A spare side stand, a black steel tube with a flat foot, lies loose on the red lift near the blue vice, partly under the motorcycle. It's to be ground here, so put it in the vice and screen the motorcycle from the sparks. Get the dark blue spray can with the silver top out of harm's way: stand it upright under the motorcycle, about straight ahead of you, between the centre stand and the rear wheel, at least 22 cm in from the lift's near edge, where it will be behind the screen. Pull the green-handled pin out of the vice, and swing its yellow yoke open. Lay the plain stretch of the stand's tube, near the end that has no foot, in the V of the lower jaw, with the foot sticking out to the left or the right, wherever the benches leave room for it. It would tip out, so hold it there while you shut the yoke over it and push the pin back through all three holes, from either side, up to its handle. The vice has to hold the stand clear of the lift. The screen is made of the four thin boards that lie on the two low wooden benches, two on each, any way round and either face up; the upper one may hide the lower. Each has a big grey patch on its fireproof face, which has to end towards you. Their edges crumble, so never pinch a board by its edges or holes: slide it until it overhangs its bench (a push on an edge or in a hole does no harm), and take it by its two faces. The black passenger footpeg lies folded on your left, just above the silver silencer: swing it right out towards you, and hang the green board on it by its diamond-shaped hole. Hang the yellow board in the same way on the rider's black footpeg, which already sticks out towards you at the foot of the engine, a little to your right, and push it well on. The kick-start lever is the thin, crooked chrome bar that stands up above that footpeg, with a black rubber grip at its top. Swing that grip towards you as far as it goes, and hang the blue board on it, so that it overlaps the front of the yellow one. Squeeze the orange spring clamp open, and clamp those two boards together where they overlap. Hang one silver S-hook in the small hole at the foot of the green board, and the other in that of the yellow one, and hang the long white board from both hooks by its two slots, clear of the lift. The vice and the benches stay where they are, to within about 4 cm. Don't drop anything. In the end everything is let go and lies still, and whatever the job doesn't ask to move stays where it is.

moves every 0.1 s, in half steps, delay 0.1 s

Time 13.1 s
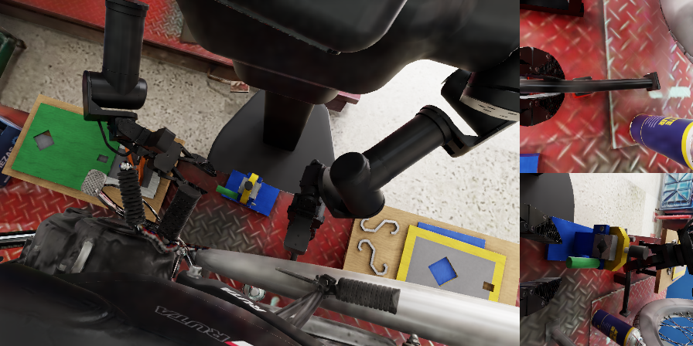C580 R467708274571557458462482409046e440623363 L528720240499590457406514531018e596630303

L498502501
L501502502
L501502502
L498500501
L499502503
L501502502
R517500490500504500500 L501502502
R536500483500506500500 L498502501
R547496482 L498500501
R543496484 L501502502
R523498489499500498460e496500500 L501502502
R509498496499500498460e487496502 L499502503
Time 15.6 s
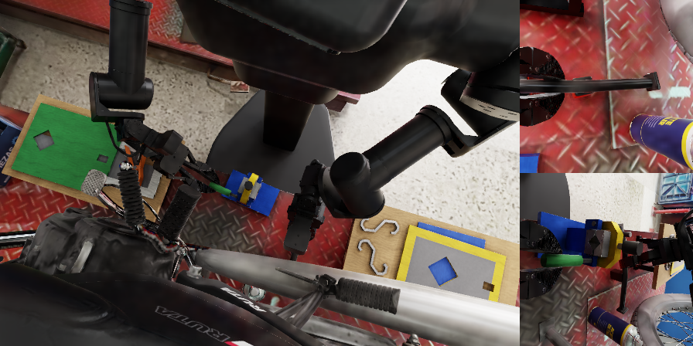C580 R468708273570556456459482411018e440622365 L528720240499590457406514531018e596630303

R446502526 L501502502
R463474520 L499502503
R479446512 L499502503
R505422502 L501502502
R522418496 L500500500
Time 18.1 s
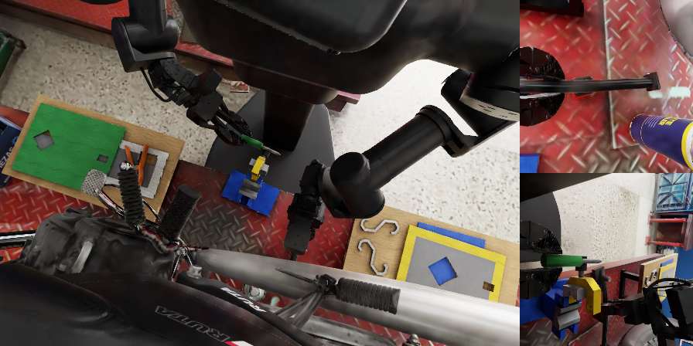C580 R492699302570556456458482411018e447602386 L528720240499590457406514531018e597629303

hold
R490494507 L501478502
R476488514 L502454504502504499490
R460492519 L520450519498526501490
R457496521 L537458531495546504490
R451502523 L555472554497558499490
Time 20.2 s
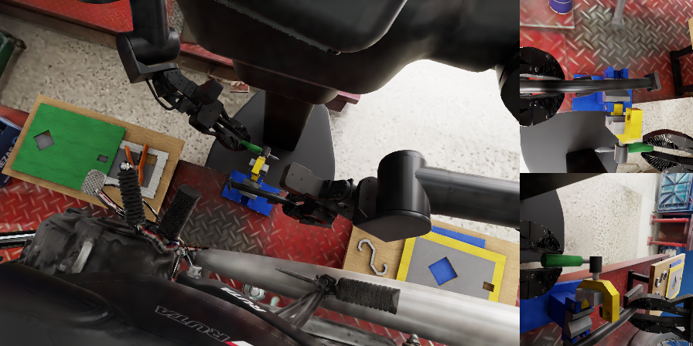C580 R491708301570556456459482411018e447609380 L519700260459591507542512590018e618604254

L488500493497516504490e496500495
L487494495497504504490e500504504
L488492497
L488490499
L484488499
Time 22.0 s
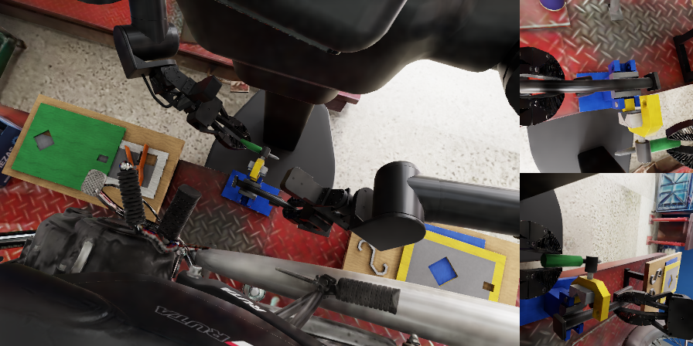C580 R491702300570557456458482411018e447606383 L519704259460591508548513587018e616604252

R499490498 L488496499
L486492498
L486490498
L486490498
L487490500
L487490500
L486490498
L486490498
L487490500
L487490500
L486490498
L486490498
R496484491 L484494499498502505490
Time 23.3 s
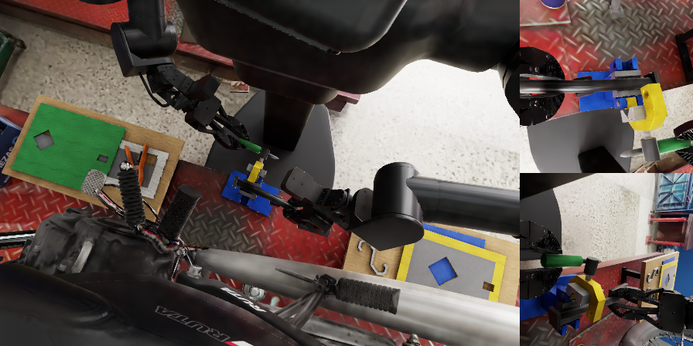C580 R491700299570556456458482411018e447605384 L520705259460591509548513587018e616604252

R493468481 L481498498499502507490
R485460469 L481500498499502507490
R482460462 L481498498499502507490
R477466453 L484496499
R475472448 L486494498
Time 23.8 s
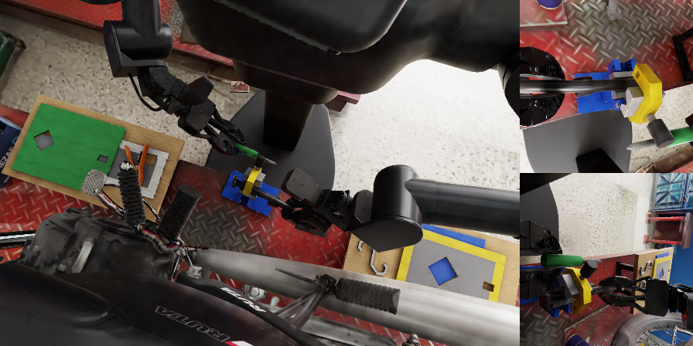C580 R488691292570556457459483411018e446604384 L518706258457590509548514586018e616605252

R472484442 L487492500
R471492441 L487490500
R474500450 L487490500
R479504457 L487490500
R467506491 L487490500
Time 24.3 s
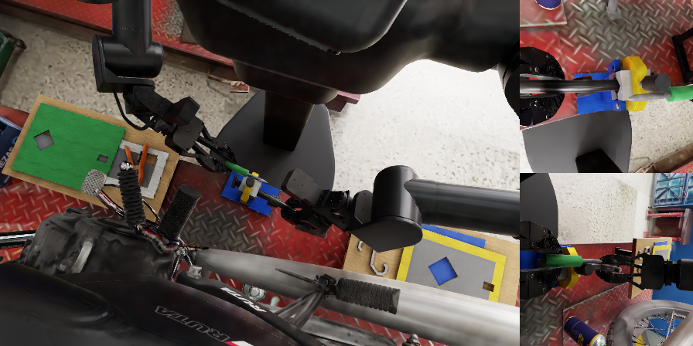C580 R482689281570556456459482411018e443608381 L518707258457590509548514586018e616605252

R451506519 L487490500
R431516522 L487492500
R424524517 L488492499
R424538485 L490494498
R429550459 L490494498
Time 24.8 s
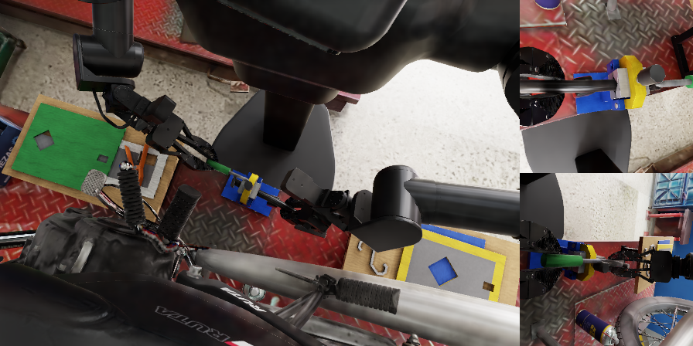C580 R470691283571555456459482411017e437609378 L518706258457590509548514586018e616605252

R451560459 L490494498
R469570473 L490494498
R486566489 L490494498
R495554494 L490494498
R499532498 L493494499
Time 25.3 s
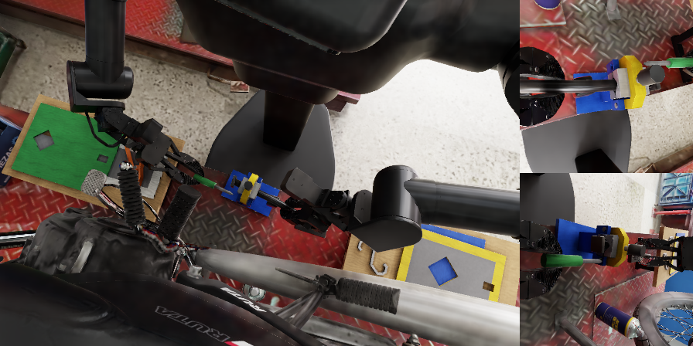C580 R461705276570556456459481411017e432618367 L518706258457590509548514586018e616605252

R500514500 L493494499
R499504498 L496496497
R500504500 L496498497
R500504500 L496498497
R500504500 L496498497
R500504500 L496498497
R500504500 L496498497
L498498496
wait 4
R507500497 L501502497
R516500492501502502490 L501504497
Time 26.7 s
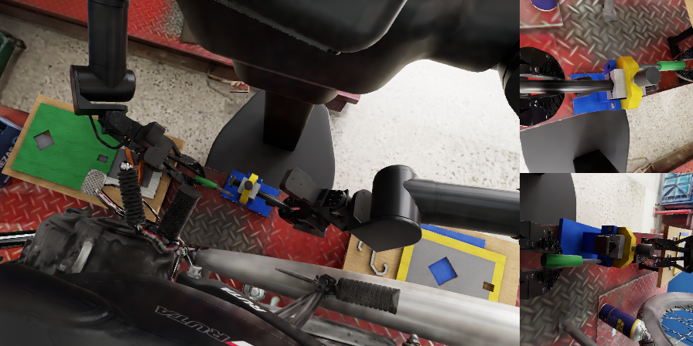C580 R461708276570557456458482411017e433619365 L517706259456589509548515586018e616605252

R523498489 L501504497
R524496491 L502504499
R523498491 L504504498
R523498489 L504504498
R525498488 L504504498
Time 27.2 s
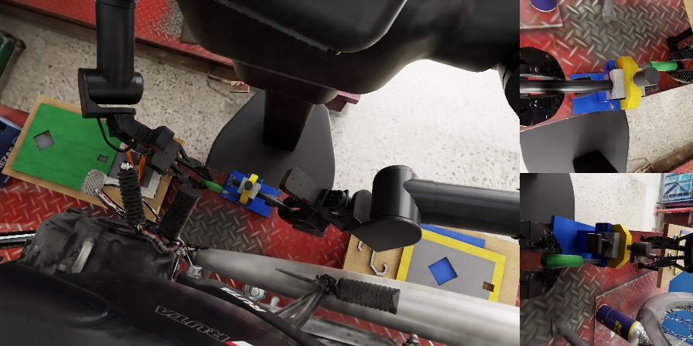C580 R466708274569557456458482411017e435620365 L516706259456589509548515586018e616605252

R525496488 L504504498
R527496487 L504504498
R527496487 L502504499
R525496488 L502504499
R523496489 L504502500
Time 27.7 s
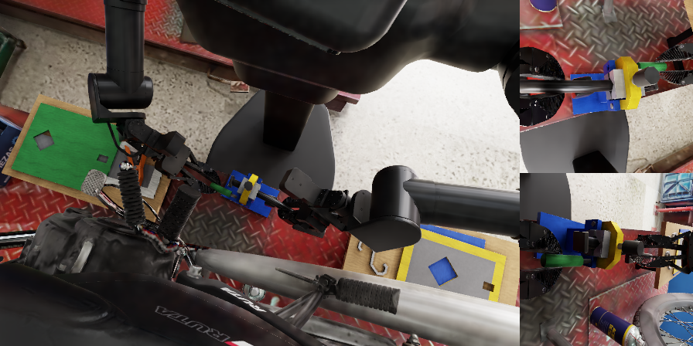C580 R472708271569557456458482411017e438621365 L516706258456589509548516586018e616605252

R523496489 L504502500
R522496490 L504502500
R513496494 L504502500
R505496497 L504502500
R504496498 L504502500
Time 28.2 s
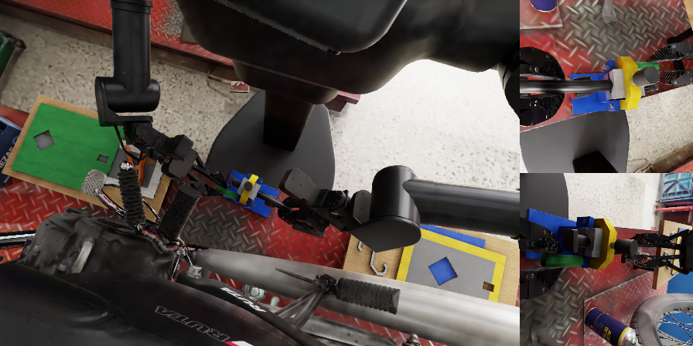C580 R476708269569557456458482411017e440622365 L517706258456589509548516586018e616605252

R504496498
R504496498
R504496498
R504498500
R503498501
R502498499
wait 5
R502498499500500500520 L501506502
R502498499500500500520 L501510502
R481488511502500499517 L499514503
R456482523503500501507 L495512504
R419472526506510508506 L495508504502500499522
R399464522511520513505 L497502504502500499522
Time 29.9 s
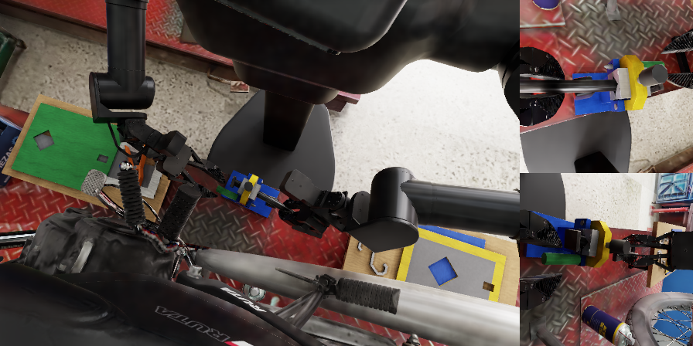C580 R472703270569556455457482412036e439620367 L517708258456590508548515586018e616605252

R380458518516534519511 L508478503500500500520
R368454512520542524509 L522460500500500500509
R367452509520546524516 L529432504506494508506
R366452507519546522512 L527412509510486515500
R362468509519548516523 L520392524515472531508
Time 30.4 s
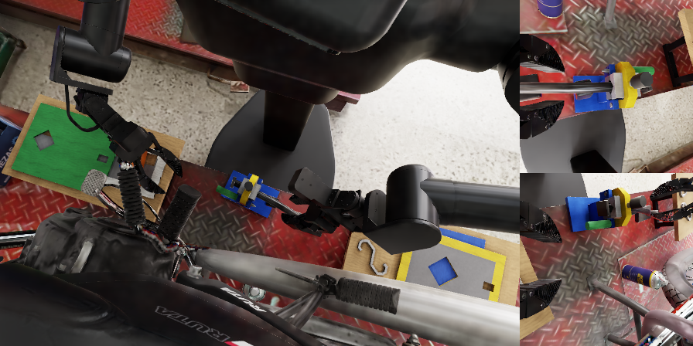C580 R439690272540574445430486430055e442610379 L521695258450586508543516589040e624594255

R356480505518550509518 L510380540521462543507
R355502503515552499532 L531382527521456543513
R354510497513554496524 L544384512519452540510
R351522498517558494528e468536456 L568398489517450532516
R353522493517558494518e453540445 L579408475515450526512
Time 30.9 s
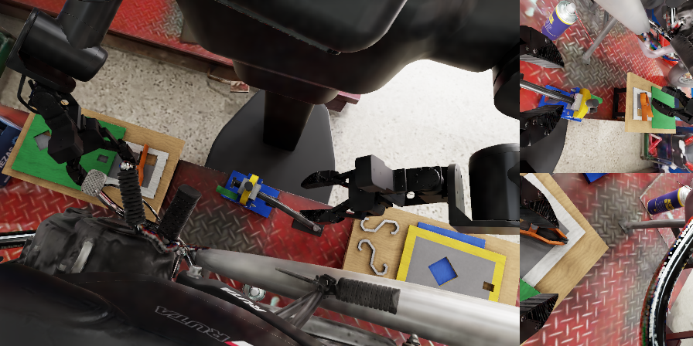C580 R406691272515581444405496468093e443615373 L526662260420559492498511599055e636565265

R353524489523558498513 L586418457512452521516e494390510
R354522483528562498506 L580420449511456519511e487404500
R369516476526558499500 L569420440512464521510
R380514476521554499500 L560416431511466523506
R410510483517540498500 L551414422509470524500
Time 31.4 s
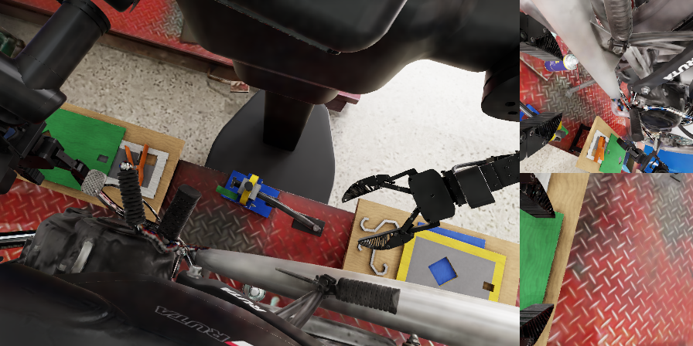C580 R374697269494592461402501518106e431625354 L543638244416543466461497592072e635542268

R435504489512526501500 L544414421509474524500
R464502499507514501500 L535422425509478523500
R483502506504506500500 L530430432506480522500
R489500510 L521450452505486515500
R492500511 L516466468504492509500
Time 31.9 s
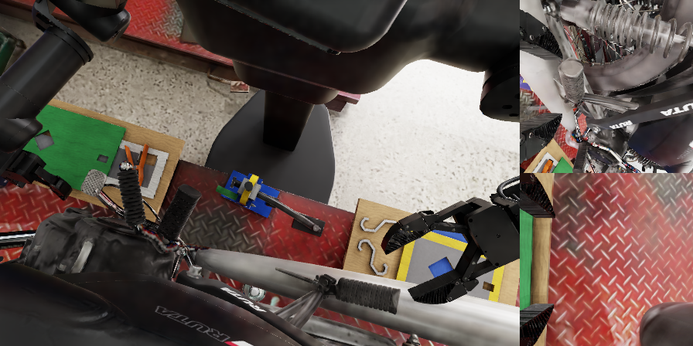C580 R367698267491594466404501528106e425627343 L551620227417529453447482583073e632532269

R492500511 L508484485
R492500511 L504498498
R492500511 L503504501
R492500511 L503504501
R493500508 L503504501
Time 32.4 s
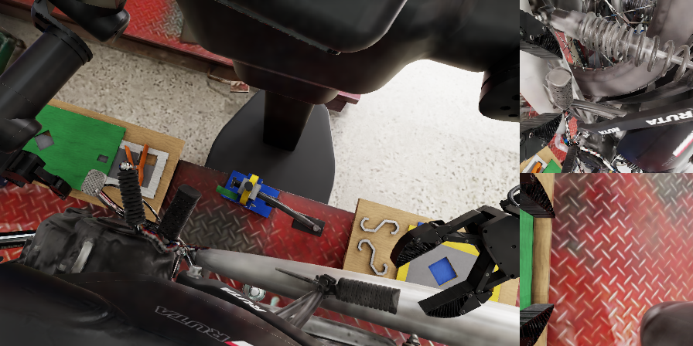C580 R367698267490594467404500529106e424627343 L552616224417527451446480581073e631529269

R496500506 L503504501
R497500504 L503504501
L503504501
L503504501
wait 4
R501514502 L487506491
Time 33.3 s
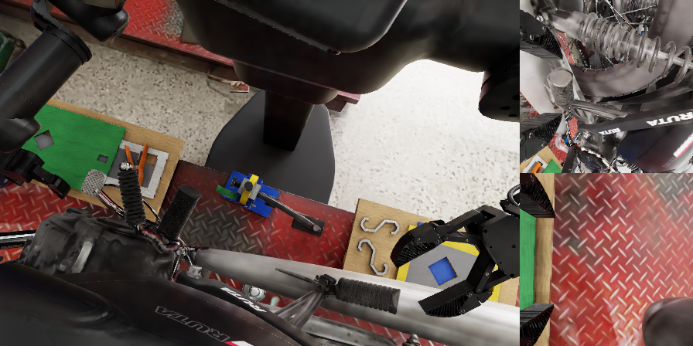C580 R366698268490594467404500529106e424627343 L552617224417528451445480581073e631530269

R501526502 L472510483
R503528501 L452508474
R504522498 L445508469
R505518496 L458504500494508501500
R505516496 L476498534491518500500
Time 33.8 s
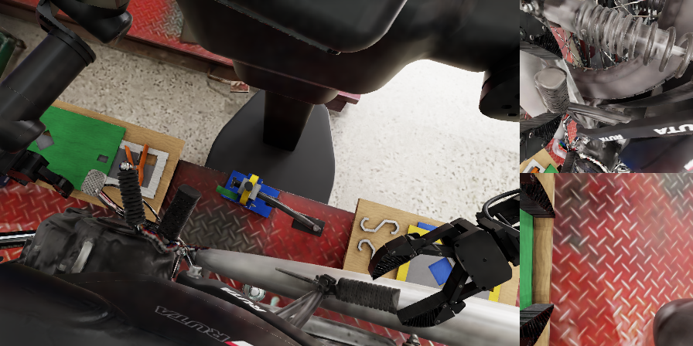C580 R366703268490594468404500529106e426627343 L544620220417528452446480582073e633535267

R507510510 L493504554492524497500
R511504523 L492504571492528497500
R515502535 L493502572492532497500
R516502539 L497504568491534495500
R517502541 L493510563488536494500
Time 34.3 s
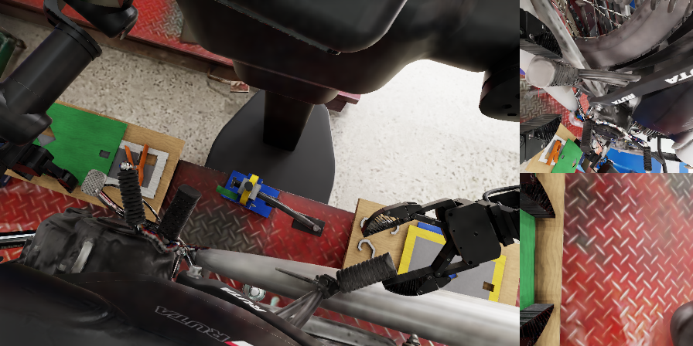C580 R367704274489594468404499529106e429627347 L541622237408528473469489594075e633536267

R517502541 L487516562487538495500
R517502541 L481518549488534497500
R518502542 L480516536489528496500
R516502537 L484510521492518497500
R512502530 L488506512495512498500
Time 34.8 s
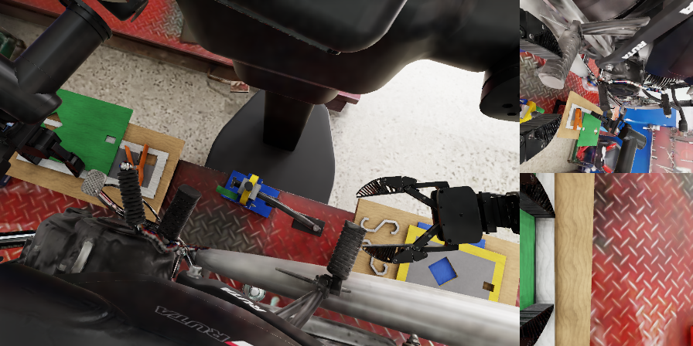C580 R371704284490594468404499529106e434626354 L538626249405531495495498600075e634539266

R510500515 L491504509496510500500
R507500505 L491502509496510500500
R505500497 L495500504
R504502498 L495498504
R504502498 L495498504
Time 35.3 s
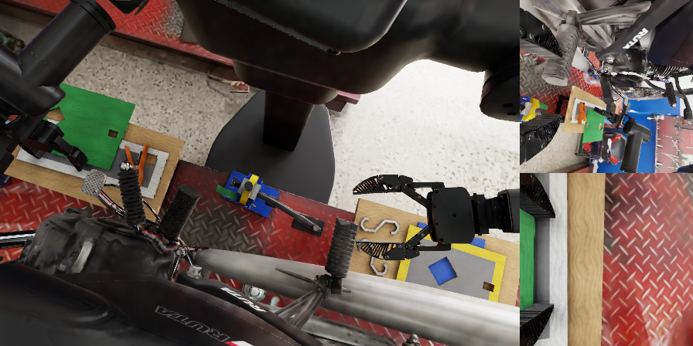C580 R371704286490594468404499529106e435625357 L537627250405531499499500600075e634540266

R504502498 L495498504
R504502498 L495496504
R504502498 L495496504
L495496504
L495496504
L495496504
L495496504
L495496504
L495496504
L495496504
R500488496 L514484491
R499478494 L532474478
R498458496499496507500 L554514483518490509483
R498444501499492512500 L563556503536482520484
R509454523503478534493 L558600534552476526471
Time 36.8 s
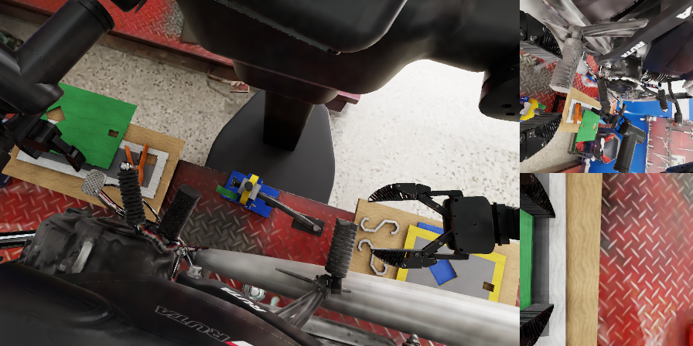C580 R372698285488594467404497527106e438623362 L546629247403523498495487599064e635548267

R515468540506466555493 L548618548558472528479
R540484552508462558488 L519624566560472529482
R539482554508462558491 L495622573560472527491
R544484559509462556488e554396598 L477616577560472529495
R545486565510462557492e527384589 L471612578560472527500
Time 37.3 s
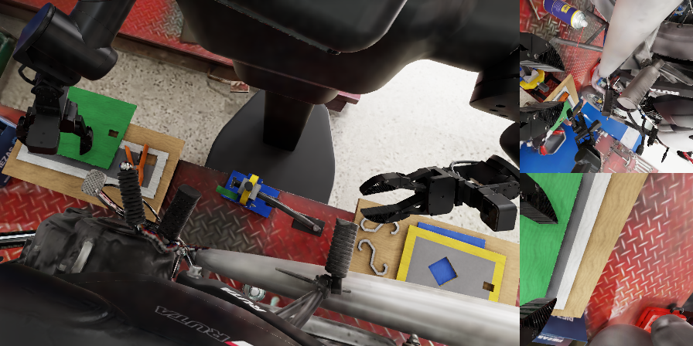C580 R375689295450577461417445498092e453608381 L549659261402503479482437575040e635584274

R555494591506460555484 L460594592562470528500
R567502616501460548487 L454576604563468530500e459592600
R569514644500468538479e502388546 L446540619561468531500e462566611
R568516647498470532485e474414530 L445512617558466528500
R568516641495470527479 L445492613551468527500
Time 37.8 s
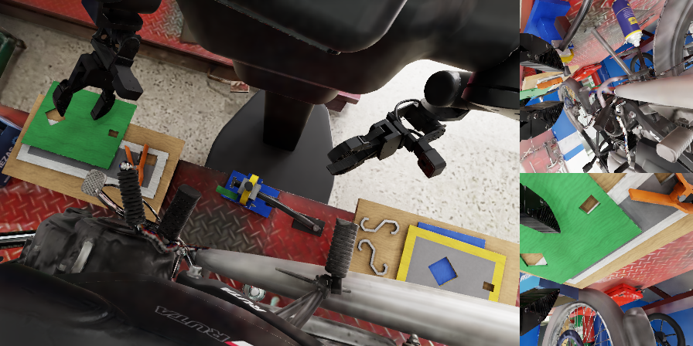C580 R386686317436550442451415480071e458586394 L539674284411497454487406531040e626607293

R566518642495472522486 L446482606544470523500
R560526629490474529479 L462484578532480516500
R557534615483474535485 L474488552523488511500e483496557
R528558531477484535488e474636441 L490496520511494504500e493492532
R494574456471494536495e475674401 L498500505
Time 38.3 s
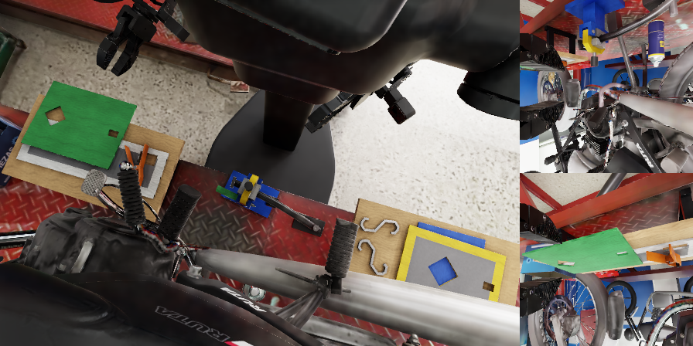C580 R401689347441523423483403484044e454590392 L529671304421500438500400500040e619611311

R486558420471496527500
R487546440484500517500
R494522474495500507500
R498510487
hold
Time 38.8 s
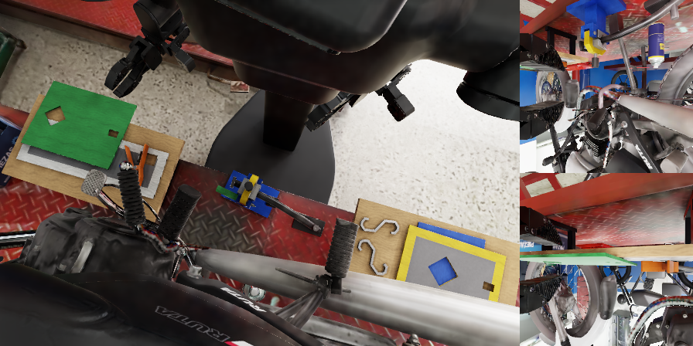C580 R399700336440500420500400500041e450616375 L529671304422501438499400499040e619610312

hold
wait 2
R486500480
R473500462
R465494455
R467494458
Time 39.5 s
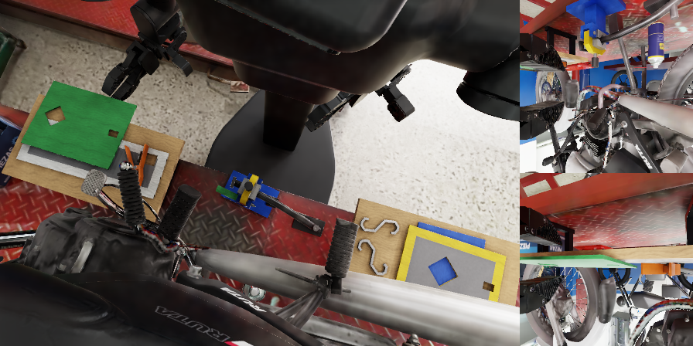C580 R396700331440501420499400499041e449616375 L529671304422501437499400499040e619610312

R478494477499500503460
R489496492499500503460
R497498499498500501470
R498498501500500500490
hold
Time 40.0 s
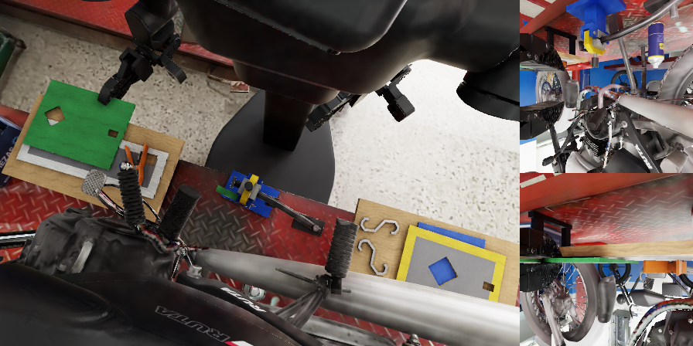C580 R393699328440499420500400500005e448616375 L529671304422501438499400499040e619610312

hold
hold
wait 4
R498476501
R496450500499502498496
R477408502486512476496
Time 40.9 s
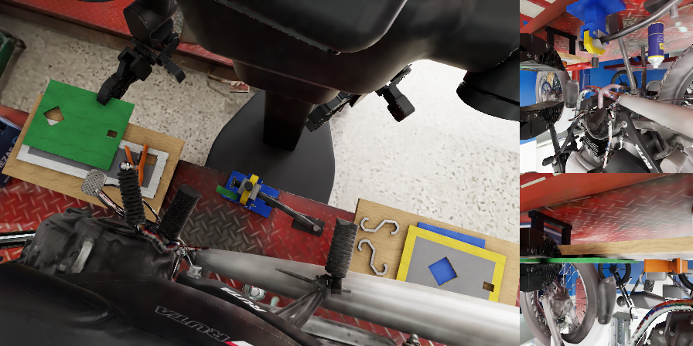C580 R393697327440502420499400499005e449611378 L529671304422501438499400499040e619610312

R454378502477522456496
R446360499473524449496
R445360500472524447496
R449360496470524446496
R454362493471524443496
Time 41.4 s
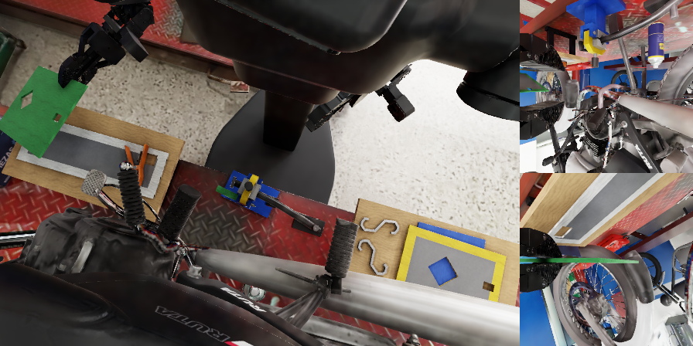C580 R381671328428517433458412523005e451583394 L529671304422501438499400499040e619610312

R493384481468518438496e480356514
R530402470465512437496e474366501
R579442457463504438496
R608468453461498441496
R623488452460498439496
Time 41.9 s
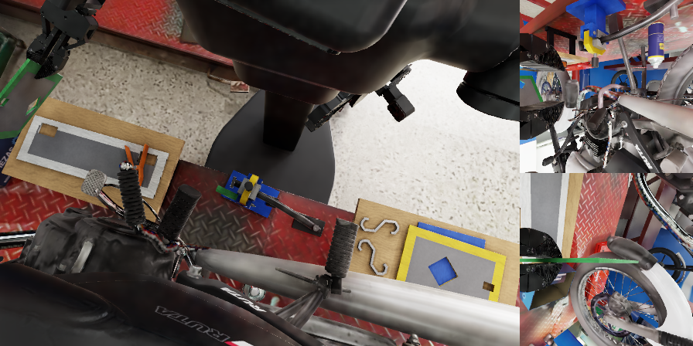C580 R388649321437537432423460550005e448554397 L529671304422501437499400499040e619610312

R626492453461498441496
R630494451461498441496e494510501
R628494452461498441496e495524503
R626498453460498439496
R629504454459496438496
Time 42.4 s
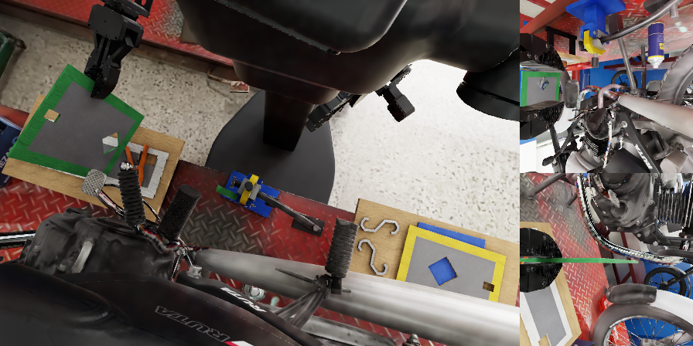C580 R420647308461538416416523550005e445554397 L529671304422501437499400499040e619610312

R630524466463494436496
R631538477466494434496e492584497
R630552489469492435496e502588495
R626560495472490436496
R624564496472488436496
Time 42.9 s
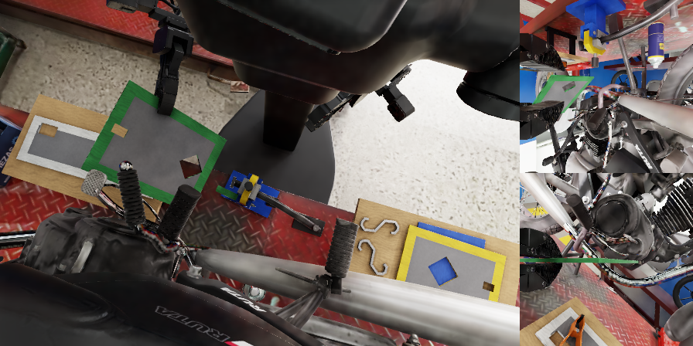C580 R456657303487523403450583526005e442575395 L529671304422501437499400499040e619610312

R624564496472488436496
R613560495474490441496
R602556495475490448496e549580477
R573542494483492464496e543560479
R547534495491496476496
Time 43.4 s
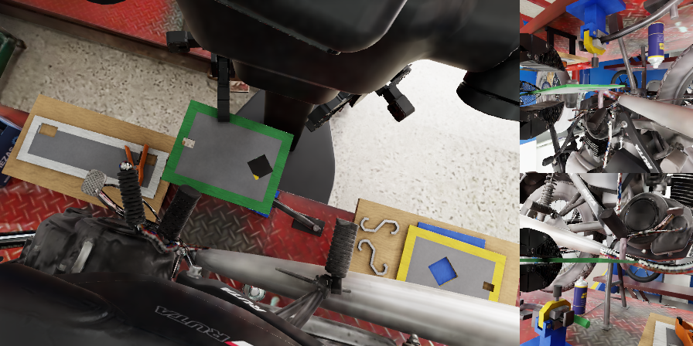C580 R483670303503502400495600502005e448593391 L529671304422501437499400499040e619610312

R521516497497498488496
R509508496
R503504496
R501502497
hold
R501502497
R501502497
R501502497
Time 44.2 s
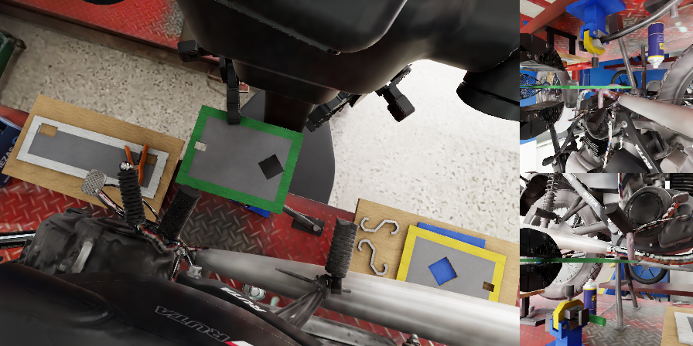C580 R486671303504500400500600500005e451597389 L529671304422501437499400499040e619610312

hold
hold
hold
L485500487
L468500475
L453498463
